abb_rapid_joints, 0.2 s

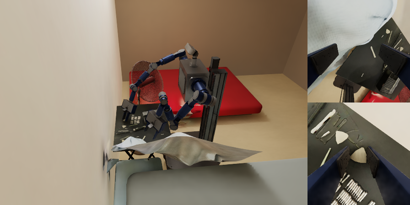R joints -18 105 114 21 -18 27 -22, 606 -2 31, 36 33 -87, 61 -79 -5, 34. L joints -118 -101 99 -133 15 143 -38, 398 391 189, 32 -1 -95, 59 -78 20, 86. Camera 490 1561 1277, -8 -82 -56, -99 10 0
T_ROB_R: MoveAbsJ [-18.1,104.8,113.8,21.0,-18.3,26.9,-21.6], vmax, fine, tool0;
T_ROB_R: g_MoveTo 33.7;
T_ROB_L: MoveAbsJ [-117.6,-100.9,99.4,-133.1,14.5,142.9,-37.9], vmax, fine, tool0;
T_ROB_L: g_MoveTo 86.0;

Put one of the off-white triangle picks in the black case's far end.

T_ROB_R: MoveAbsJ [-7.8,105.4,110.6,35.4,-18.7,25.4,-13.3], vmax, fine, tool0;
T_ROB_R: g_MoveTo 31.2;
T_ROB_L: MoveAbsJ [-117.1,-100.9,99.3,-133.6,14.5,142.8,-37.8], vmax, fine, tool0;
